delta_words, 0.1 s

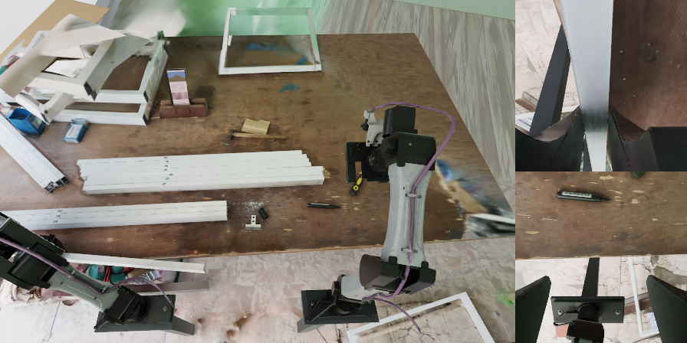R 295 677 405, -3 90 44, 100 2 3, 87. L -629 945 265, 1 100 0, 8 0 100, 19. Camera 978, 1 85 53, 100 -1 0

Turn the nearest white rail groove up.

R left 3 up 1 near 1 tipaway 1 L left 2 up 35 tipaway 0 close 19
